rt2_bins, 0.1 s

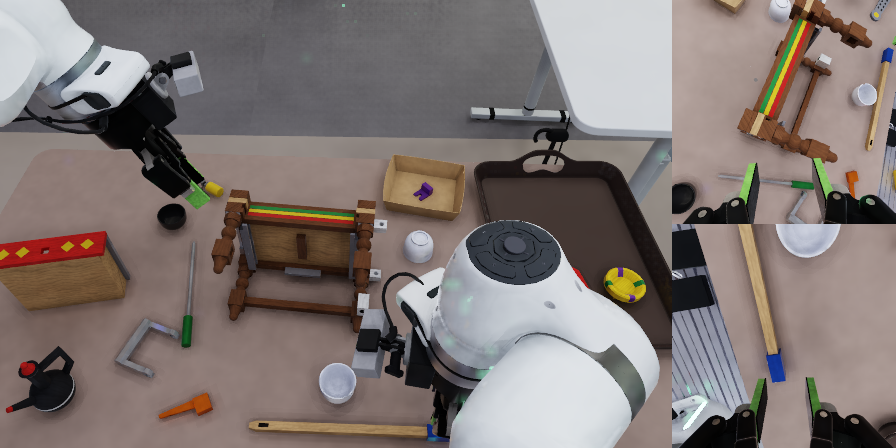R 251 -181 80, 0 -2 -100, 99 -15 0, 40. L 486 156 224, -4 -48 -88, -91 -35 23, 52. Camera 12 -52 743, 63 2 -78, 3 -100 0

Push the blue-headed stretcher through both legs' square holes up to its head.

0 126 127 125 129 128 132 138 128 128 128 128 128 128 102
